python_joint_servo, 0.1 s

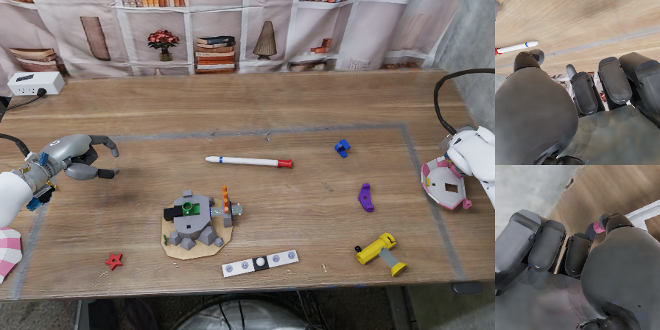R joints -38 -54 -14 -75 -81 17 43, 550 -628 50, -22 -68 -70, -97 22 9, 8, tips -42 -155 229, -42 -170 228, -14 -138 140, 5 -143 133, 21 -150 124. L joints 54 71 19 -99 1 -7 -5, 563 270 146, 10 -50 -86, 98 18 0, 39, tips -68 144 222, -67 192 222, -32 150 130, -10 154 129, 2 168 110. Camera 34 -9 875, 57 -4 -82, -7 -100 0
right.servo_j([-0.656, -0.951, -0.251, -1.306, -1.416, 0.289, 0.750])
right.gripper.move(0.008)
right.move_thumb(-0.042, -0.155, 0.229)
right.move_index(-0.042, -0.170, 0.228)
right.move_middle(-0.014, -0.138, 0.140)
right.move_ring(0.005, -0.143, 0.133)
right.move_little(0.021, -0.150, 0.124)
left.servo_j([0.939, 1.242, 0.338, -1.729, 0.023, -0.118, -0.094])
left.gripper.move(0.039)
left.move_thumb(-0.068, 0.144, 0.222)
left.move_index(-0.067, 0.192, 0.222)
left.move_middle(-0.032, 0.150, 0.130)
left.move_ring(-0.010, 0.154, 0.129)
left.move_little(0.002, 0.168, 0.110)

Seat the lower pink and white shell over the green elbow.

right.servo_j([-0.740, -0.999, -0.200, -1.469, -1.367, 0.308, 0.791])
right.gripper.move(0.000)
left.servo_j([0.969, 1.259, 0.275, -1.654, 0.008, -0.202, -0.127])
left.gripper.move(0.041)
left.move_thumb(-0.068, 0.145, 0.222)
left.move_index(-0.067, 0.192, 0.221)
